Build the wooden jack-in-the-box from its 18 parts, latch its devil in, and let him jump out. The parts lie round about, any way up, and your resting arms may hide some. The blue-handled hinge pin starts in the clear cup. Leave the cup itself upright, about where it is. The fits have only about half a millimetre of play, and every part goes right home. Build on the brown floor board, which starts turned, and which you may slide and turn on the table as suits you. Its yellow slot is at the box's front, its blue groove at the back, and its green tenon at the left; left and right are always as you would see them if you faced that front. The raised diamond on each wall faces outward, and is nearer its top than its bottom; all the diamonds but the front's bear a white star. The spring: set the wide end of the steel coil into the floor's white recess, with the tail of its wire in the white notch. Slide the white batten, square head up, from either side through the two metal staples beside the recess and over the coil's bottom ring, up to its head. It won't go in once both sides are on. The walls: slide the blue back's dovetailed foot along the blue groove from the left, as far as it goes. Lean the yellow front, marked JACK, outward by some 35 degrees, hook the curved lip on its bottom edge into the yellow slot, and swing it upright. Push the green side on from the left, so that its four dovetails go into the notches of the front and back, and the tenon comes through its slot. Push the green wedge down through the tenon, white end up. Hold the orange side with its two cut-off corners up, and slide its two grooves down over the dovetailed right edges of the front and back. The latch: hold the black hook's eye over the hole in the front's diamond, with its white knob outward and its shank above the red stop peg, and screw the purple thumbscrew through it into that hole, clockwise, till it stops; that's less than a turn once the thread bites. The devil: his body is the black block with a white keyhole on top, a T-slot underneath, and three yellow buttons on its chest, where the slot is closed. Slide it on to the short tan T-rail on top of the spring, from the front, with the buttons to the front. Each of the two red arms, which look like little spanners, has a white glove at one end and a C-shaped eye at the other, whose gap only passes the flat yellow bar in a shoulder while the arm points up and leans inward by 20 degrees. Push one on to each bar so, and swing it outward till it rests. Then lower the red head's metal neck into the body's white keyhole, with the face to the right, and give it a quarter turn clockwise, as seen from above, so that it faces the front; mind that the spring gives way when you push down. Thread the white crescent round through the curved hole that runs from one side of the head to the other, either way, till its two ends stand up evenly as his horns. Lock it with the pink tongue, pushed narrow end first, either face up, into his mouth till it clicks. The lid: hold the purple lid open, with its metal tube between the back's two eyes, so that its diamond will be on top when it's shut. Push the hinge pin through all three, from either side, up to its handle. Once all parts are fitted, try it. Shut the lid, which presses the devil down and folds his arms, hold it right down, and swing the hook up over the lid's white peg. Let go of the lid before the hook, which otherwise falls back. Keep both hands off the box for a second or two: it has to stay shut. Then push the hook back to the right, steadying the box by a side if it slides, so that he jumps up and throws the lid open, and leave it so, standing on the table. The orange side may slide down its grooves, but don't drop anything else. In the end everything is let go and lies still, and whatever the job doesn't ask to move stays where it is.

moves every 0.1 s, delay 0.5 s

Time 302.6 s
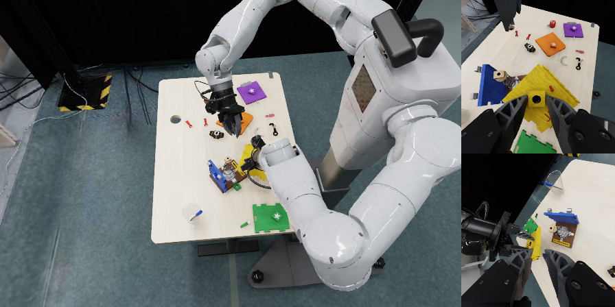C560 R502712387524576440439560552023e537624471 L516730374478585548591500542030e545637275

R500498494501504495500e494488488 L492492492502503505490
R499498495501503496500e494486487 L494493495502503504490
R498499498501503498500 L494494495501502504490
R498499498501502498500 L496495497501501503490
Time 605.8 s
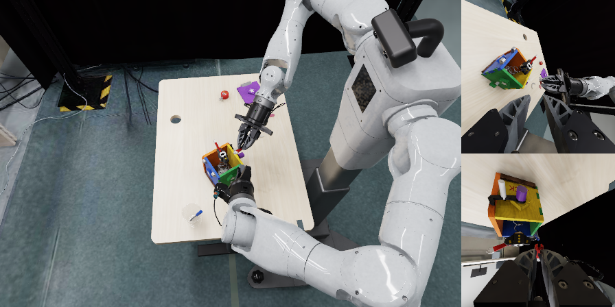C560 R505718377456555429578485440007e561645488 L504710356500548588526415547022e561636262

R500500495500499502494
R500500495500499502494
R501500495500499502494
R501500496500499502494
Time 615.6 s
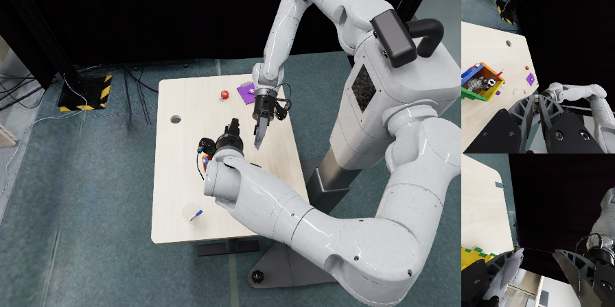C560 R518706374483526405497403474059e557636487 L497678373502548588522414546006e553621268

R474521529501514492500e488495492
R477519529502513494500e490495492
R480516527503511496500e491495493
R484513523503509497500e493496495
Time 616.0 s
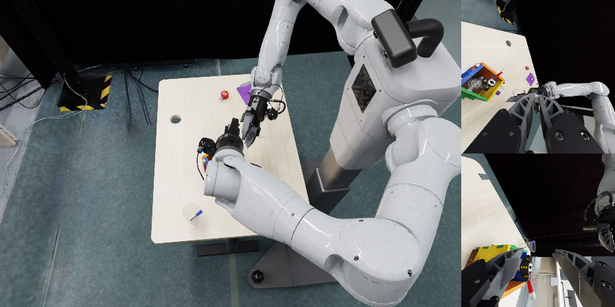C560 R507714383466526410469406484059e551634483 L497678373502548588522414546006e553621268

R487508517502507498500e495497496
R493505510501504499500e497498497
R498503505e498500498
R500502502
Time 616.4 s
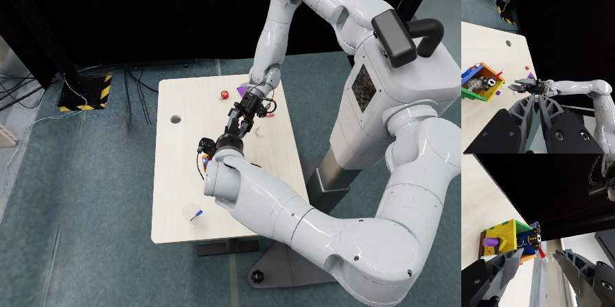C560 R496722394451531418456410492059e547632481 L497678373502548588522414546006e553621268

R500502501
hold
hold
hold
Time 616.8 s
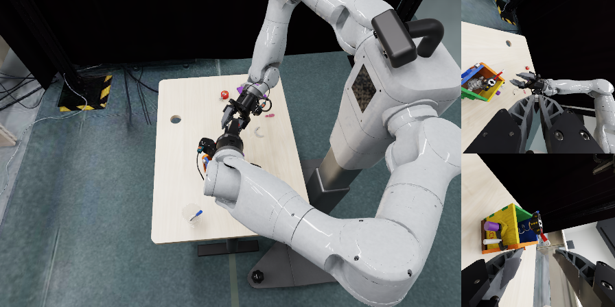C560 R492724400445534423453412494059e545631479 L497678373502548588522414546006e553621268

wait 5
L501503502498501501495e498498502
L503514507492505503495e490494510
L506527512485511506495e479489521
L506538514479516510495e472484533
L503544512474519513495e469479542
L499545507471520516495e471477550
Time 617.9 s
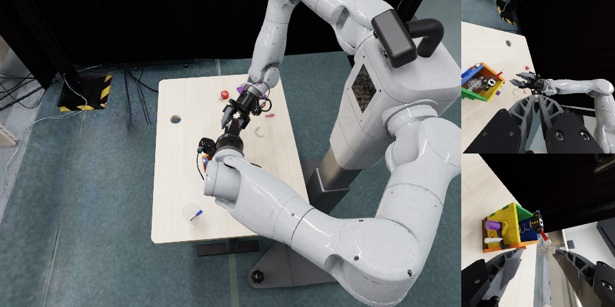C560 R492725400445534424453412494059e545631479 L497678373502548588522414547006e553620269

L493541502470521518495e475476555
L487535499471521519495e480478558
L481527497473520519495e486481556
L480518497477518518495e491485549
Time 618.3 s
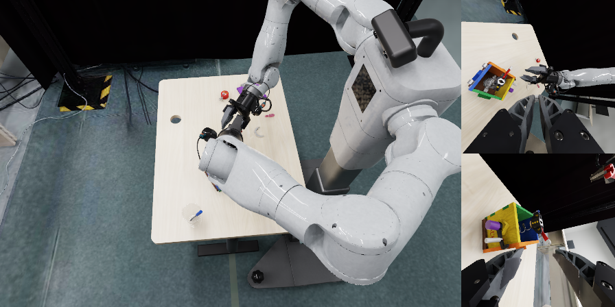C560 R492725400445534424453412494059e545631479 L499691378510569572541431560006e545616279

L482510498483513514495e496489538
L488505499490508508495e499494523
L493501498496503504495e500498509
L498500498
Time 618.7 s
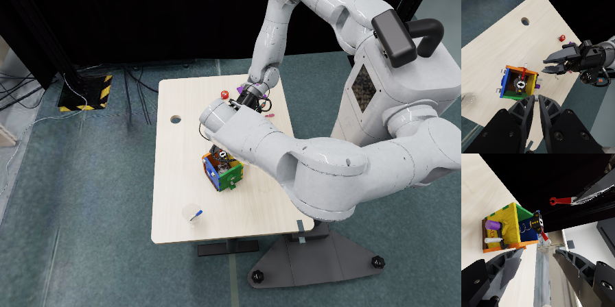C560 R492725400445534424453412494059e545631479 L496707379504594535573473563006e535607300

hold
hold
hold
hold
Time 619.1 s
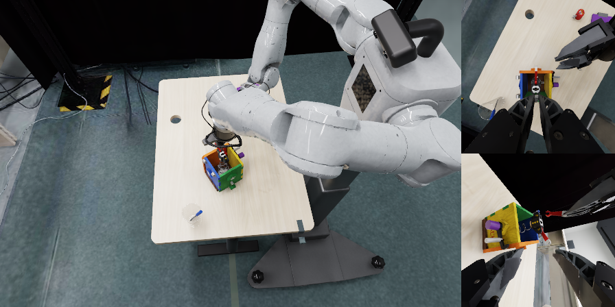C560 R492725400445534424453412494059e545631479 L490711378492599515585499553006e533603314

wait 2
L499503500
L500505500
L500507500
L501504501e501494511
L500504501e502493513
L498504498
L499506499
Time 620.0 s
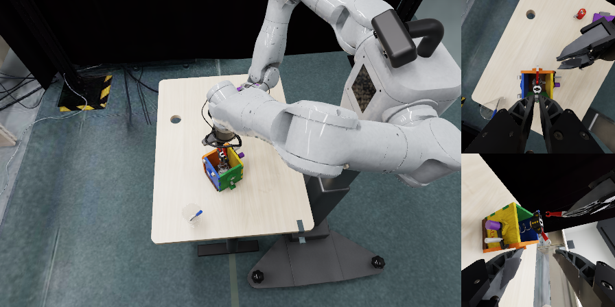C560 R492725400445534424453412494059e545631479 L490712378491599515585499553006e533603315

L501505500
L501503500
Le501497506
Le501497506
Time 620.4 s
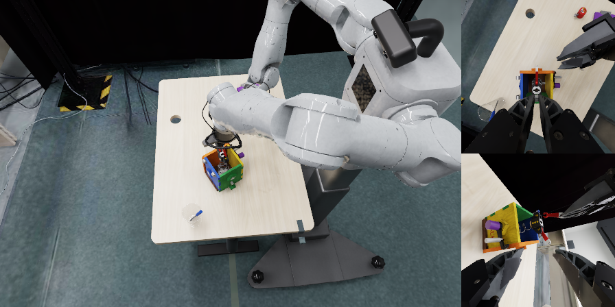C560 R492725400445534424453412494059e545631479 L490713378491599515585499553006e533602317

hold
hold
hold
hold
